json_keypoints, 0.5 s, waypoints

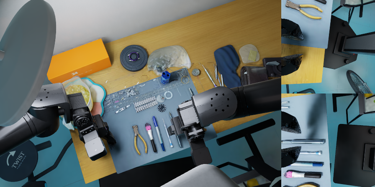R 283 -120 45, 0 0 -100, -10 100 0, 31. L 263 150 58, -43 -12 -89, -26 97 -1, 32. Camera 194 39 960, 26 -5 -96, -19 -98 0
{"right": {"points": [283.0, -119.4, 164.6, 285.0, -144.9, 44.6, 280.1, -94.2, 44.6]}, "left": {"points": [314.7, 164.5, 164.8, 255.9, 174.7, 57.6, 269.2, 124.9, 57.9]}}

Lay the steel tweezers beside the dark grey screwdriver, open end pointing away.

{"right": {"points": [287.6, -122.6, 170.1, 290.1, -148.6, 50.2, 285.2, -96.9, 50.1]}, "left": {"points": [314.6, 164.3, 164.9, 255.7, 174.7, 57.7, 269.1, 124.6, 58.0]}}
